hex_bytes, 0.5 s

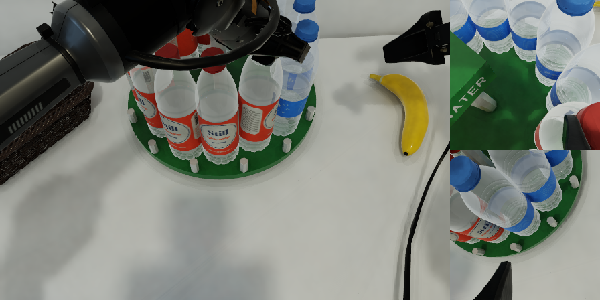R 231 336 359, -53 73 43, 83 34 44, 100. L 38 329 371, 35 78 52, 81 3 -58, 30. Camera 587, -3 84 54, 100 4 0

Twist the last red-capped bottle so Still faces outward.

8008008008008008000007E68177DF531808B11CE8
